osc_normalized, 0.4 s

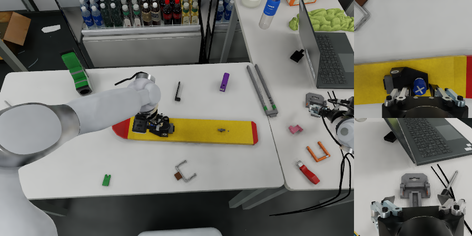R 645 -571 52, 68 -20 -71, -29 -96 0, 90. L 587 119 43, 18 -3 -98, 16 99 0, 37. Camera 168 37 896, 47 -1 -88, -3 -100 0

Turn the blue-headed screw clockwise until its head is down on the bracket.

[0.000, 0.000, 0.000, 0.000, 0.000, 0.000, -1.00, -0.004, 0.001, 0.003, 0.000, 0.000, 0.000, 0.76]
